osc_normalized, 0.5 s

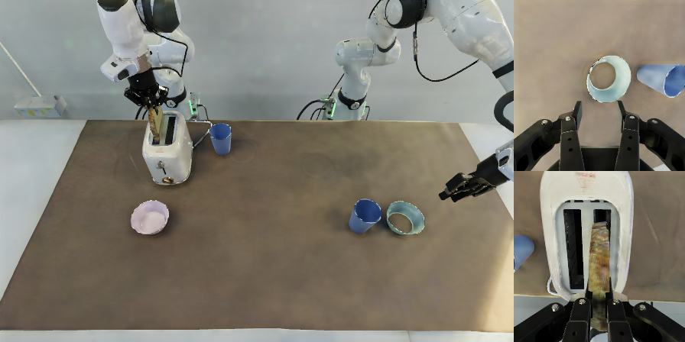R 350 -363 238, -1 -1 -100, 6 -100 0, 13. L 622 529 167, 3 -37 -93, 7 -92 38, 48. Camera 1047 -36 891, -58 1 -82, 0 100 1

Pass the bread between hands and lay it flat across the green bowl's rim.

[0.001, -0.001, 0.246, 0.000, 0.000, 0.000, 0.72, 0.000, 0.000, 0.000, 0.000, 0.000, 0.000, -0.10]
